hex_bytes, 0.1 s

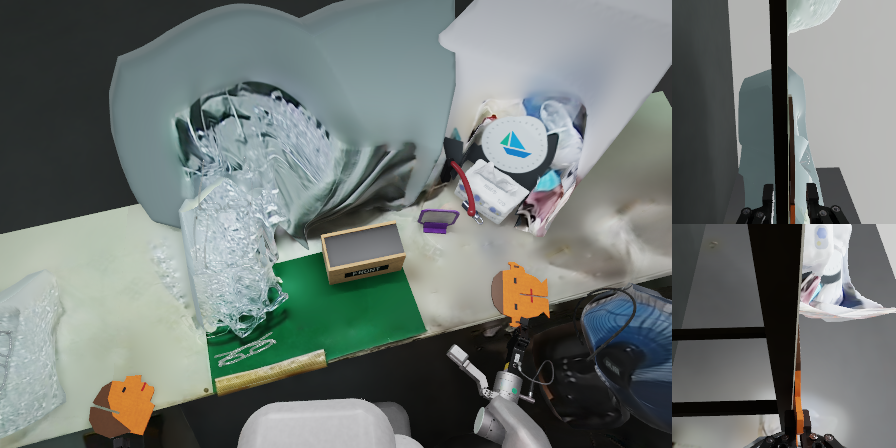R 444 1132 288, 38 1 92, 0 -100 1, 3. L -474 1134 19, -26 0 97, -1 -100 0, 27. Camera 1133, -1 90 44, 100 1 0

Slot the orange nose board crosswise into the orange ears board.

800800800800800800FFF8038008188008008009FE
